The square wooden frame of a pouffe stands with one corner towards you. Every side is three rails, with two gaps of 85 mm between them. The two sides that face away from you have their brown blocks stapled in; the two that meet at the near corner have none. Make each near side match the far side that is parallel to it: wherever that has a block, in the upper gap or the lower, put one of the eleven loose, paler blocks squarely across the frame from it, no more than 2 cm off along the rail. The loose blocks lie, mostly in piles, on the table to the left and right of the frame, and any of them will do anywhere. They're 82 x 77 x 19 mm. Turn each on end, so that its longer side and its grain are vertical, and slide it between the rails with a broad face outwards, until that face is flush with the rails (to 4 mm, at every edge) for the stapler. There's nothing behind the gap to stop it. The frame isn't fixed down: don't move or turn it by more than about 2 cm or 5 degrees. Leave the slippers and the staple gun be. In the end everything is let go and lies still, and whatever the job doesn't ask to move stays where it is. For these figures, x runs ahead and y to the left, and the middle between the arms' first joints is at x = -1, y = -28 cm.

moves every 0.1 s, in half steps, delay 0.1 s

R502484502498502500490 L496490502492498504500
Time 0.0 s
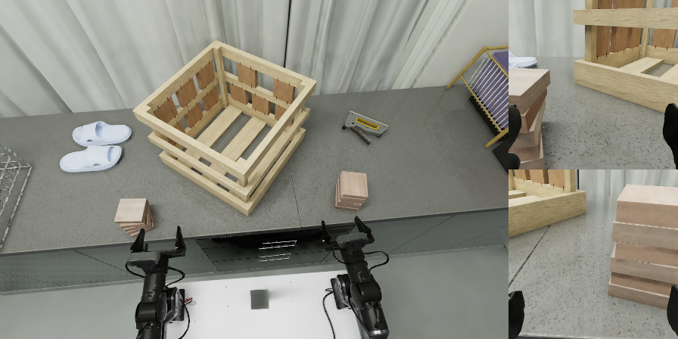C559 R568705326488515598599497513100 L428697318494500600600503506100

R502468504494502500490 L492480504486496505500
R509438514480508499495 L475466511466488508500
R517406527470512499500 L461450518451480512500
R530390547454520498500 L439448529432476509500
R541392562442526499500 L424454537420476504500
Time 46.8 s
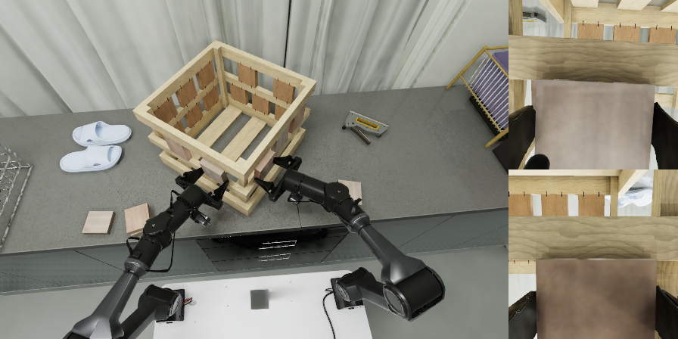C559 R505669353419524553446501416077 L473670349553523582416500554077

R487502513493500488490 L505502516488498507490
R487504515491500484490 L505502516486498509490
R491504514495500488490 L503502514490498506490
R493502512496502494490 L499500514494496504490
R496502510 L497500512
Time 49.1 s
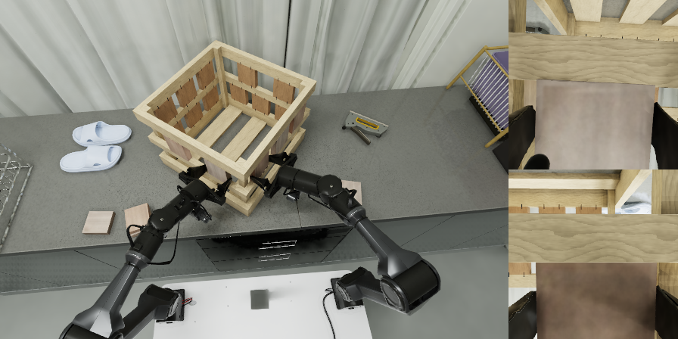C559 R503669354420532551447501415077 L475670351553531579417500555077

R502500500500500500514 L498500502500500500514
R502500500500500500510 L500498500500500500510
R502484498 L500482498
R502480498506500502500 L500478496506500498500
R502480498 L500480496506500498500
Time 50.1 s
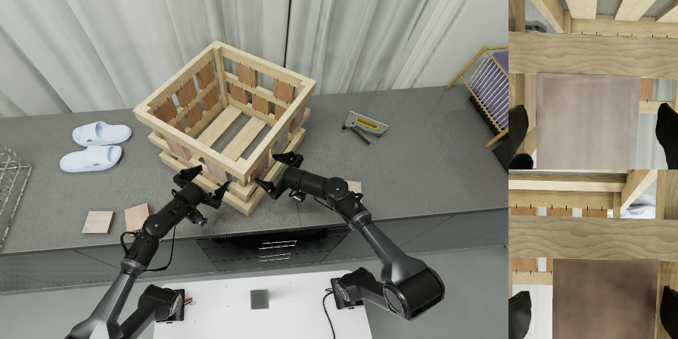C559 R508669353422533553446506416090 L471669347551530581416495554090

R579530482555488436500 L429540471534510586500
R589538486559488427500 L419548474534508598500
R593544490558488421500 L413554476531508602500
R598546494554488418500 L409556478525506603500
R600548497550488414500 L407556480519506605500
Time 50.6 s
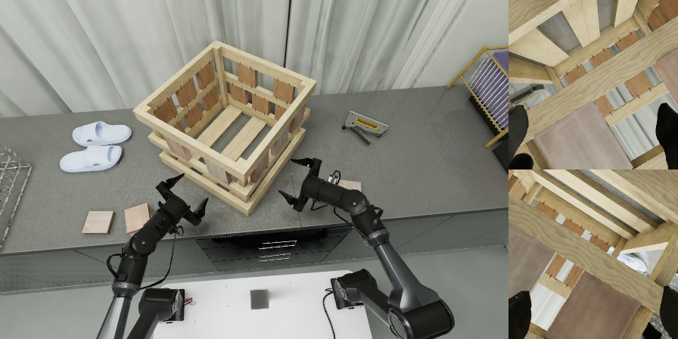C559 R527675348436545563471561427090 L453676340533536587445433549090

R602550499544488412500 L405556482509508607500
R602550503540488410500 L401558483503508606500
R606550505532486407500 L401560483493510606500
R606550505528484405500 L399562483487514606500
R608550505520480403500 L399562483477518603500
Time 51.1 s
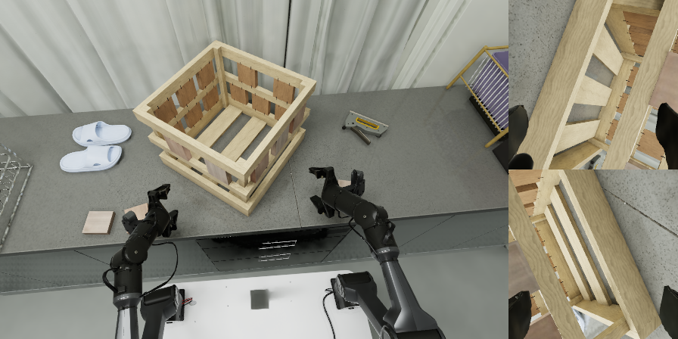C559 R546682347457557570518581445090 L435684336511547588500412547090

R608550507514478403500 L397562485471522601500
R608550507506474402500 L399562485462530594500
R608550507500470402500 L398560487456536592500
R604550507492464402500 L402558488450544586500
R600552509486460403500 L406556488446552584500
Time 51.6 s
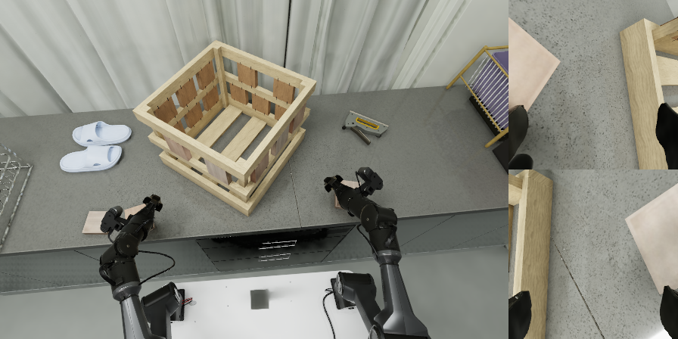C559 R566691345485571569573555460090 L416694332490564576561444555090

R584548510482458413500 L422550488449554572500
R569542513481456423500 L436546491453556562500
R547530514485464443500 L458536494464546544500
R531520515490472457500 L472524497474536533500
R521510515495484474500 L484516497483522519500
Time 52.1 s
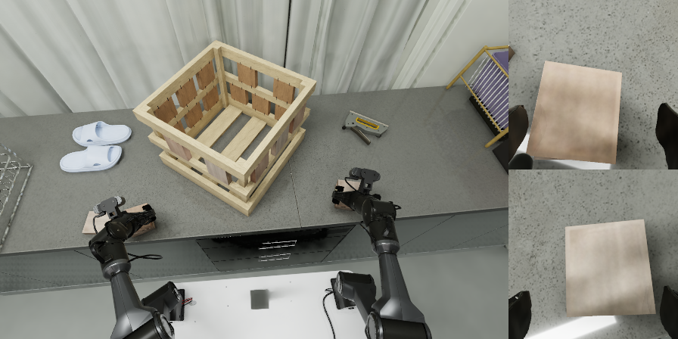C559 R578699344504581559598509481090 L404703330484579559592491537090

R515504517499490482500 L488512497489512512500
R511502517501494488500 L490510500494506508500
R509502516502496490500 L492510500496502506500
R509502516502496492500 L492508500496502504500
R509502516502496492500 L490508500
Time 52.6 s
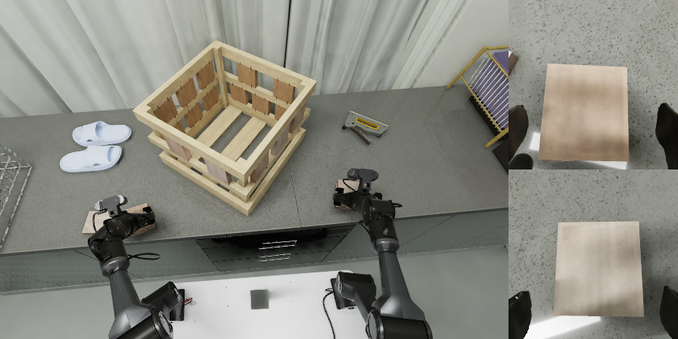C559 R580700344506582557599503485090 L403704330484581557595497531090

R507500516502496492500 L492506502
R505498514502498494500 L494504502
R504498508 L496500502
R502498504
hold
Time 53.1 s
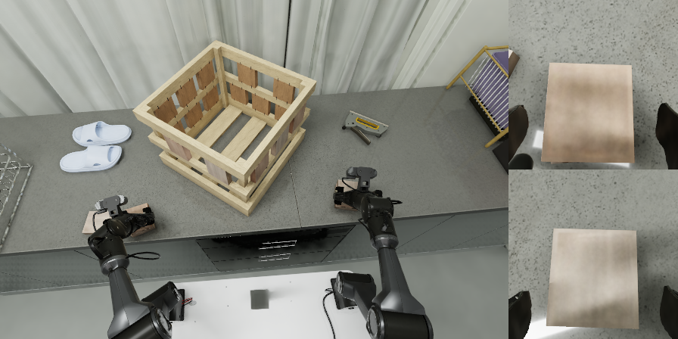C559 R581700346508581558599499487090 L402705330484582556595498531090

hold
hold
R500504510502504500500 L498508506
R501510520504504498500 L493514512502498500500
R503520528504506498500 L491522516502496502500
R505526528 L493528516
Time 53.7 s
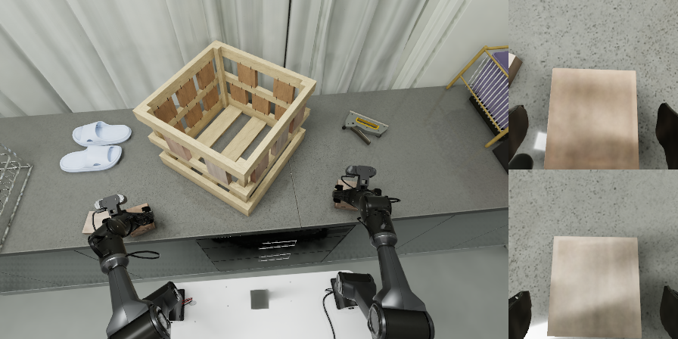C559 R581700348510580559599499486090 L401705331482581556595499531090

R505530522502504498500 L497530516502496500500
R504524510 L500522510
R504522506 L502518508
R502520506 L502516506
R502520506 L502516506
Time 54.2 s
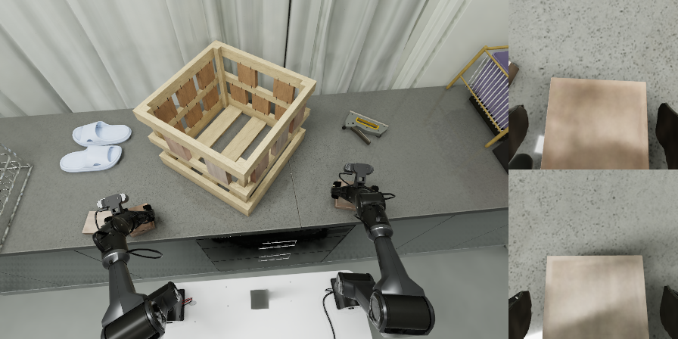C559 R582704353511579560599498484090 L399709334480580557594500533090

R502520504 L502516506
R504520504 L504516508
R504520504 L504516508
R502516502 L504514506
R502510498 L506510502
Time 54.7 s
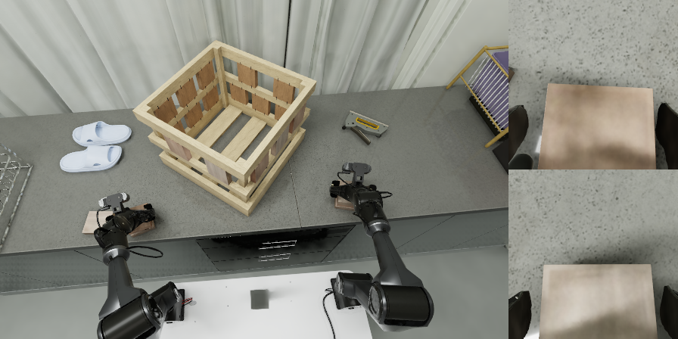C559 R582707355511579560599498484090 L398712336480580556594501533090

R502506496 L508506500
R502506494 L508504500
R502506494 L508504500
R502504494 L508504498
R502504494 L506502498
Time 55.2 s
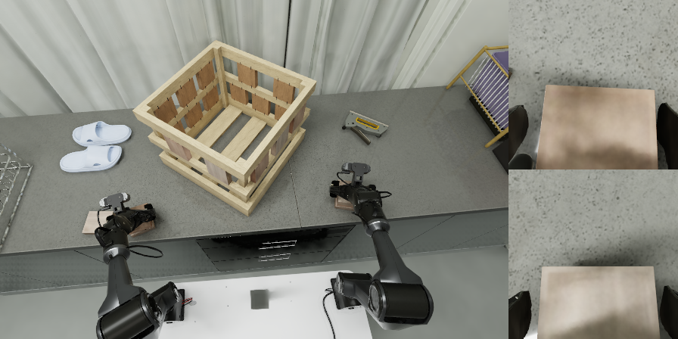C559 R582708356511579560599498484090 L399713336480580556594500533090

R502502496
hold
hold
hold
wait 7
R500500500500498500470 L500500500500500500471
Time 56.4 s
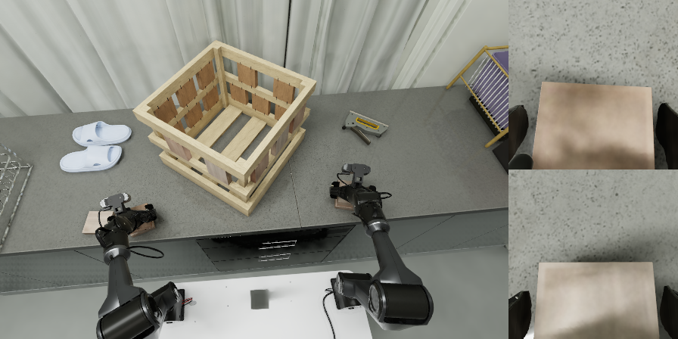C559 R582709355512580559599498484090 L399713336481580556594500533090

R500500500500500500470 L500500500500500500471
R500500500500500500484 L500500500500500500484
R498500500500500502484 L500500500500500500484
R498500500500498500484 L500500500500500500484
R498488500502504506490 L500486500504496496490
R496476502502508510490 L500472502506492494490
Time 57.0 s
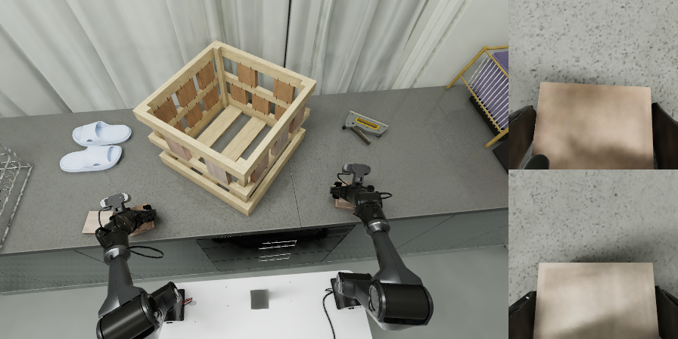C559 R582709355511579560599498484077 L399713336481580557594499533077

R488468509505526530490 L506454508517476477490
R481460521506542550490 L509440516526460461490
R466462537503556572490 L519438531531444437490
R454468548498562584490 L526442539532436421490
R441478555490562592490 L534454548526434407490
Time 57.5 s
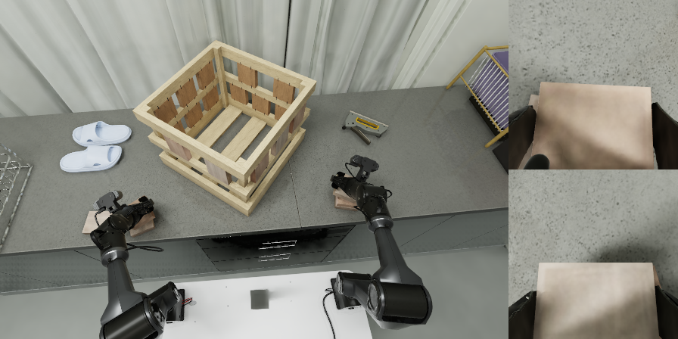C559 R579702359504580560589525462077 L402705339485576563581473552077

R437482559486562595490 L538464552521436401490
R433484563482560595490 L542476554513440396490
R429484563478556597490 L543480556509442392490
R425484563474554597490 L545484556503446390490
R423484563469550599490 L549484556499448388490
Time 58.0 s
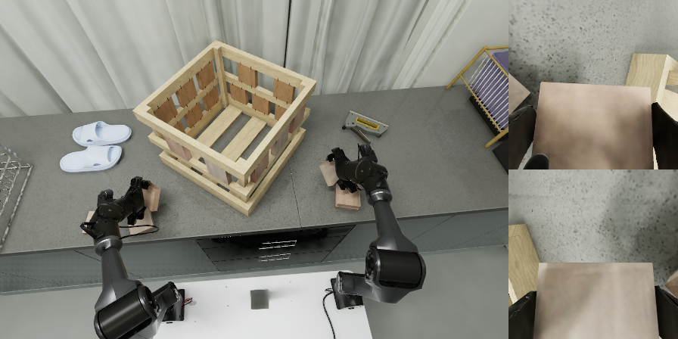C559 R567700372479581555535559427077 L410699350505572569516431571077

R421482560465546599490 L553486556493452388490
R419480560463544598490 L555484559489454385490
R415476556459540600490 L559486557485458383490
R413472554455536602490 L564484555481460383490
R420468544458528594490 L564482547481468391490
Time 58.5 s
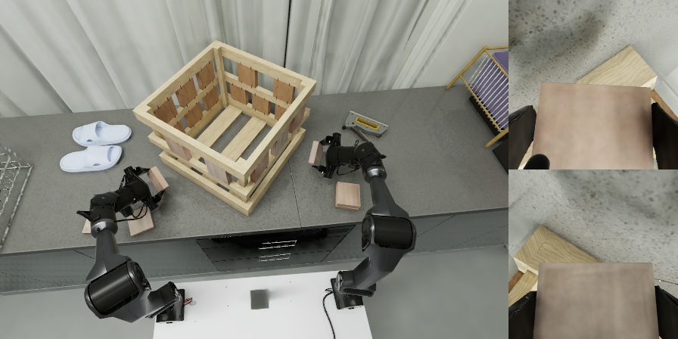C559 R554701387451572550471540413077 L416700361526565571442451566077

R424464535462522588490 L562478541483474399490
R437460517473512569490 L555474529488484421490
R446454508481504555490 L549470520493494440490
R456452496490498538490 L542466510500502460490
R462450488497492528490 L538466504503508472490
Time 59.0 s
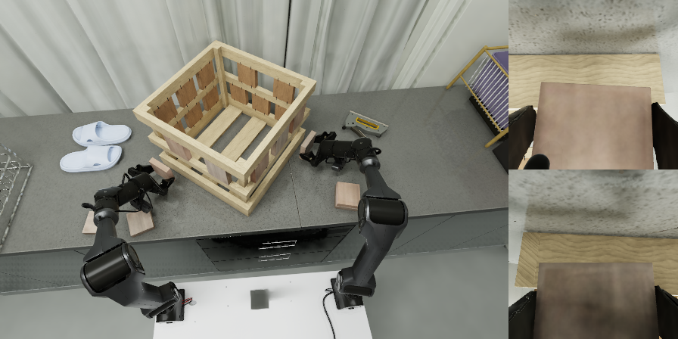C559 R547703396435559548443504418077 L420702369539558572415493552077

R465450482501490522490 L536466500505510478490
R465450480501490520490 L536466498505510480490
R467450480501490520490 L538466496507510482490
R467450480501490520490 L536466496507510482490
R469456483503490516490 L532470495505510484490
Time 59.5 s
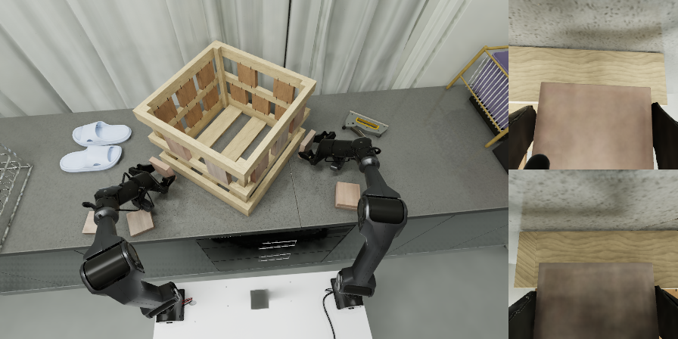C559 R546702396433557547442500418077 L421701370541556572414498551077

R477464485503490512490 L526476493504510490490
R485476487502492508490 L518484493502508494490
R490488492502494504490 L512490495502504496490
R496496496 L506494496
hold
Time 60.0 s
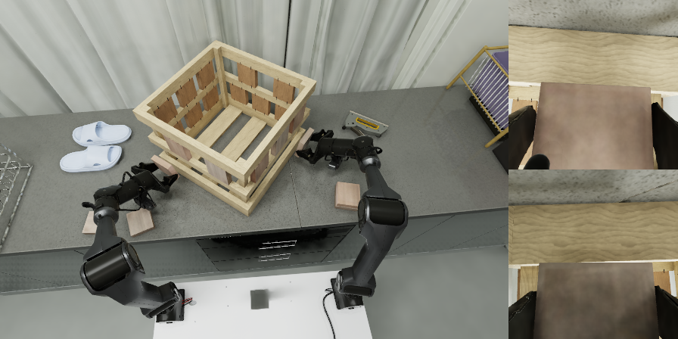C559 R543697394427552545446497416077 L425698369547552571416501554077

hold
hold
hold
R494500506 L504502508
R487500511500500498490 L509500514502500500490
R481498517502502498490 L513500525
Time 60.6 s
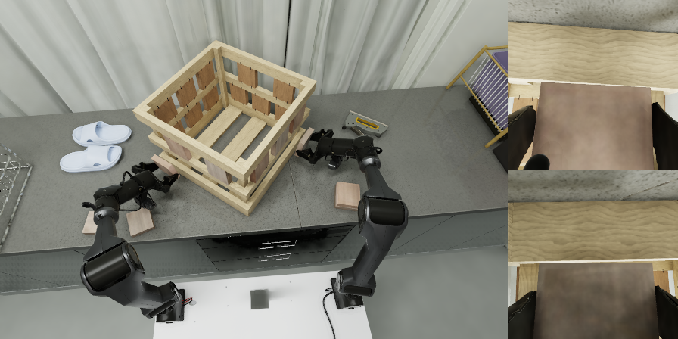C559 R543696394427552545446498416077 L426697370547551571416501555077

R479504521 L511502533
R487510519 L505504528
R489512520498504498490 L501506526
R491514520498506498490 L501506524
R493514516498506498490 L499506520
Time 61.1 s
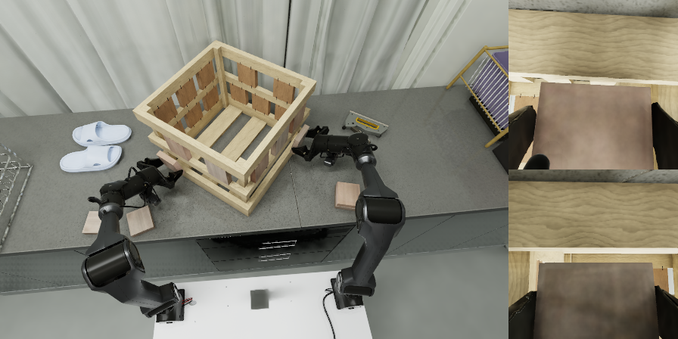C559 R538695397427551546447500415077 L429697374548551571417501556077

R495516514496504498490 L497506516
R497516512 L495506514
R501520512 L493512512
R502526510 L494518510
R504526508 L492516508
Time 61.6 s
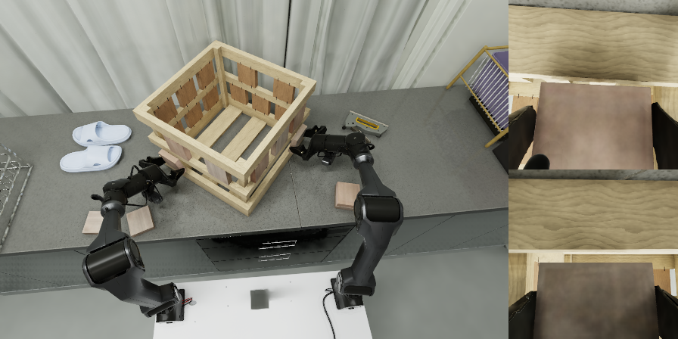C559 R537696397427551545447500415077 L430698375548550572417501555077

R504526508 L494518506
R504526508 L494520504
R502524506 L494518504
R502522506 L494516504
R502520504 L496512502
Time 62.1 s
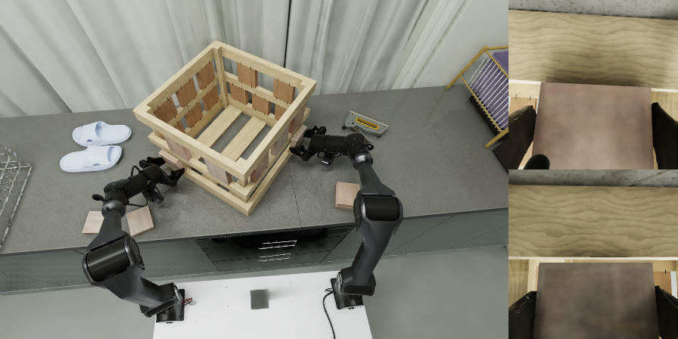C559 R537697398427551546447500415077 L430699376548550572416501555077

R502520504 L496512502
R502520504 L496512502
R502516504 L496510502
R502510502 L496508502
R500504500 L498506500
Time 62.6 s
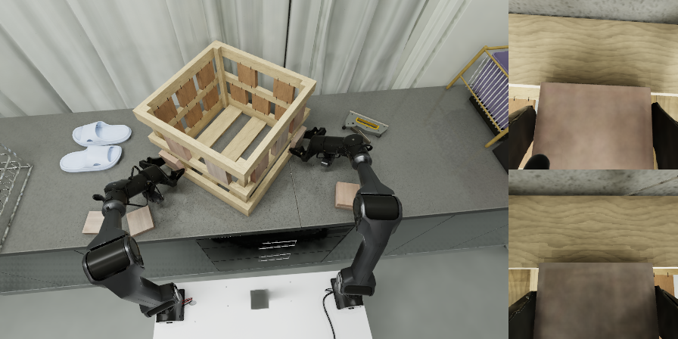C559 R537699398428552546446500416077 L429700376547551572416501554077

R500504500 L500504500
L500504500
hold
L500504500
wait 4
R500502500
R498502502 L500502502
R496502504 L502502504
R494500506 L504502506
R492500508 L506500508
R490500510 L508500510
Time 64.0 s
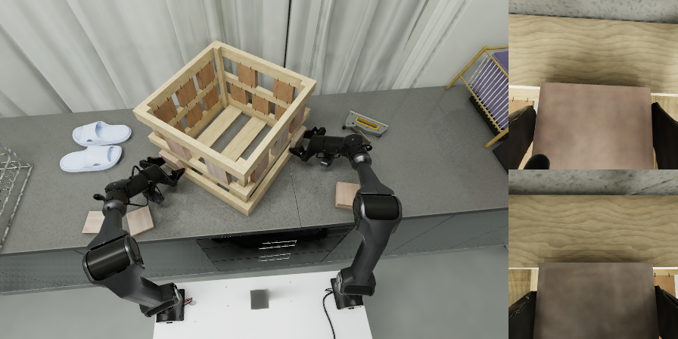C559 R537699399428552546446500416077 L429700377547551573416500554077

R490500510 L506500508
R492500508 L506500508
R492502506498500494490 L506502506496502504490
R492502506494500490490 L506502506492502506490
R492502506491500486490 L506502506488502509490
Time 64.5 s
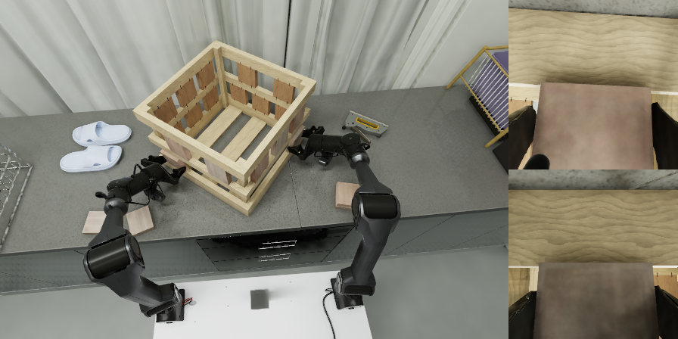C559 R535699400429553547445500416077 L430700378546552572416500554077

R492504506491498484490 L504504506485502511490
R496504504493498488490 L502504504488500507490
R498502502496498494490 L500502502494500506490
hold
hold
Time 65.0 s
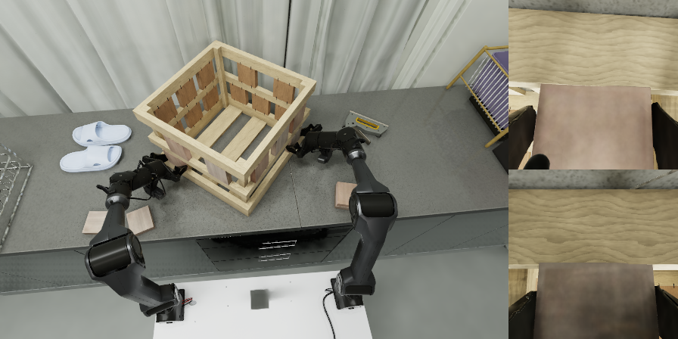C559 R534699401433559544445500416077 L431700379544558569416500554077

hold
R500502500498498498514 L500502500498500502514
R500502500500500498514 L498502500498500502514
R500500500500500498510 L498500500500500502510
R502492500 L496492502
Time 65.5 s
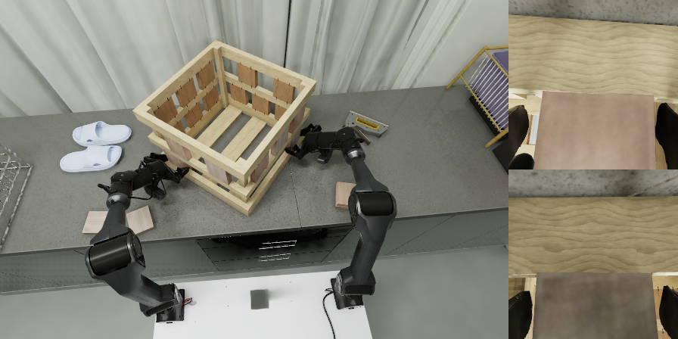C559 R534701400433561543446499416089 L432702379544559567416501554089

R502490500 L496490502
R502490500 L496492502
R502490500 L496492502
R514490493 L488490489
R529488483 L481490477
R543492470511494486500 L468492460499504512500
R552494458519488473500 L460498448497506522500
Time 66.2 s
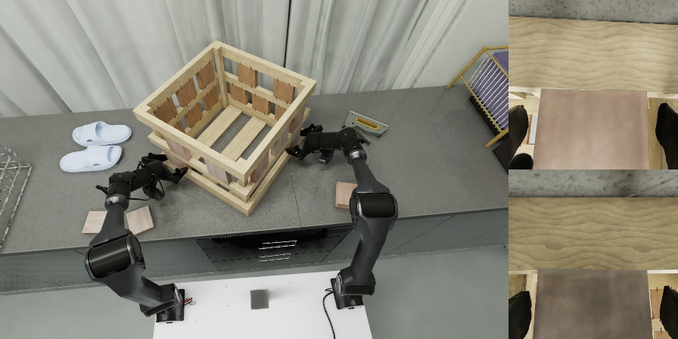C559 R536700399433561543446500416090 L430700378543559568416498554090

R559496445532476451500 L443502435494512544500
R565498435541466436500 L427506429491516560500
R571500429545460428500 L411510424485516567500
R575504429546460424500 L401510425483516573500
R579506432542458422500 L395508427481514573500
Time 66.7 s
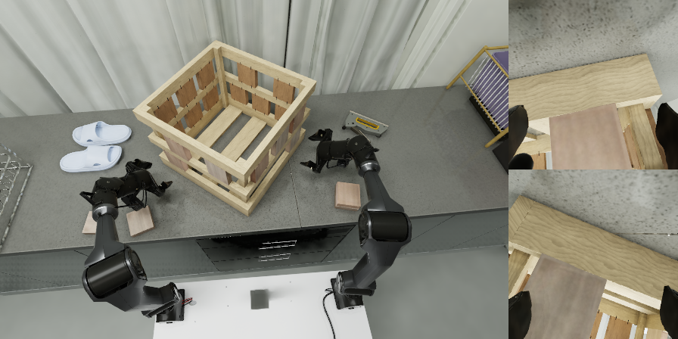C559 R547697385446571546472536411090 L417699364527574562426475563090

R579510434540456420500 L389508429477514575500
R581512434538454418500 L385510431473512575500
R581514436536454416500 L383510431469512575500
R583516438532452413500 L379510430465514572500
R583518442530452411500 L377510430461514572500
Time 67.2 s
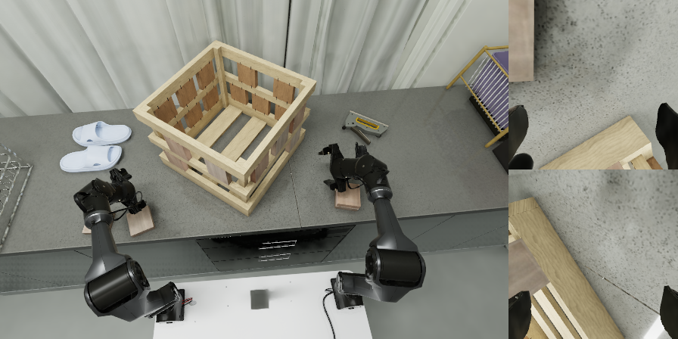C559 R561695366471580553533560427090 L396700348492590543454458578090

R583522444526450411500 L377512432455518572500
R582522448522448409500 L377514432449520572500
R580528452516444407500 L381518437443524569500
R578530456512442406500 L387526441437528567500
R567536471506446416500 L408534454437532557500
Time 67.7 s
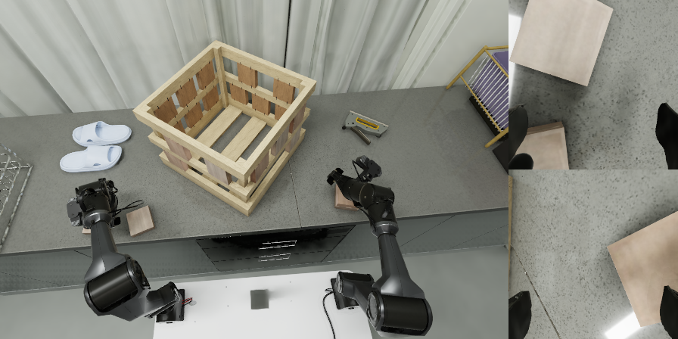C559 R572698351492581558581539456090 L379702336462590520476469592090

R557538485501450424500 L424536462438534549500
R542536502499462442500 L443528477450530538500
R530532511498470458500 L457522486461526530500
R521520519499480472500 L466510492473520523500
R517514523501488482500 L470504495479514519500
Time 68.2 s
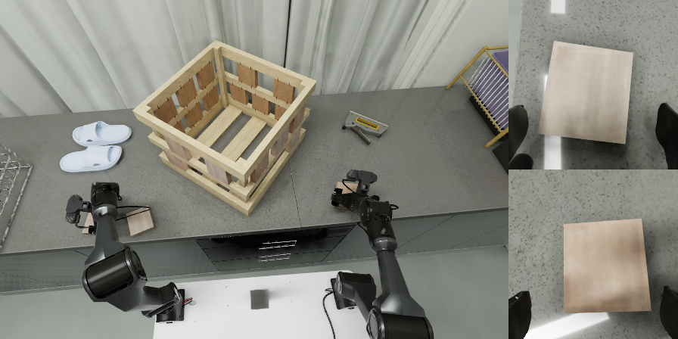C559 R579703344505582557598507481090 L370709330447585502494494600090

R517510525503494486500 L472500497485512515500
R515508523503496488500 L474498497485512515500
R515510523503496488500 L474496497487510515500
R515510523503496488500 L474496497487510515500
R513510521500498492500 L476496495489510514500
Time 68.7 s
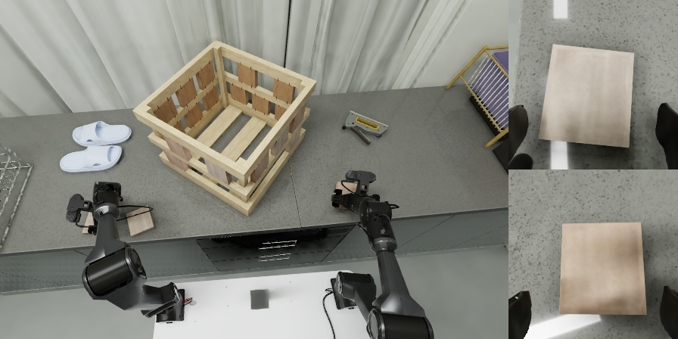C559 R580703345507581558599502485090 L369710330445583500497497600090

R507508514 L480496497491508512500
R504504508 L484494499494506510500
R502500504 L490494500496502506500
L496496500
hold
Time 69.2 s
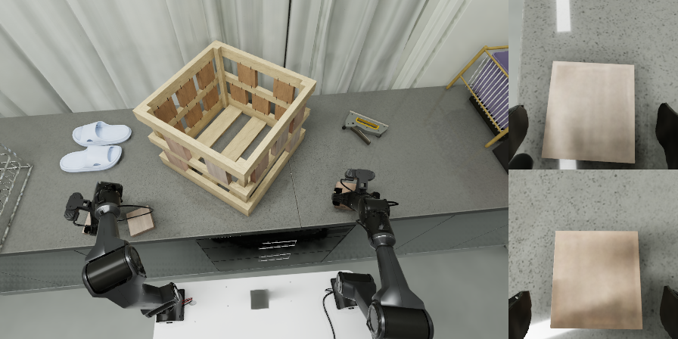C559 R581705347509581557599500485090 L367709330441581499501501600090

hold
hold
R503510516504500496500 L488510497504500502500
R507518528506502494500 L478520499506502502500
R505518526506504496500 L480520497506502502500
R505520520 L480522497
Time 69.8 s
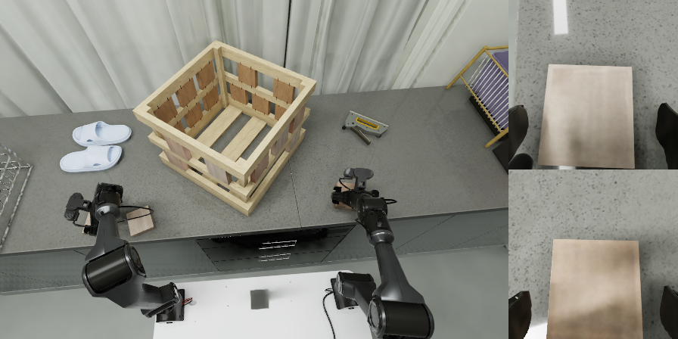C559 R582706350510580559599498486090 L366711330440580501503500600090

R505522518 L480522495
R505524516 L482522497
R503520514 L484520495
R504514508 L486516495
R506512506 L488514495
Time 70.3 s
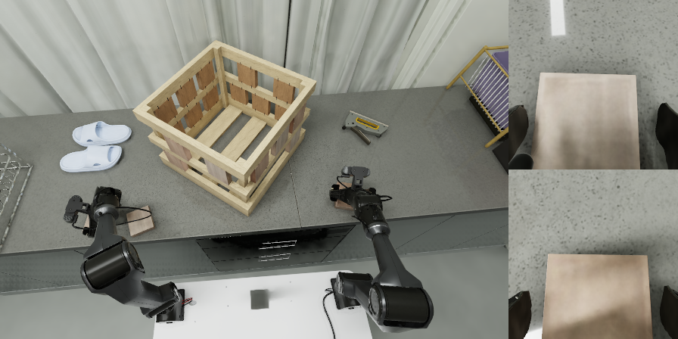C559 R582710354511580559599497485090 L363715330439580502503500600090

R504514506 L488514495
R506514508 L488516495
R506514508 L486516495
R504508504 L490510494
R504504498 L494506494
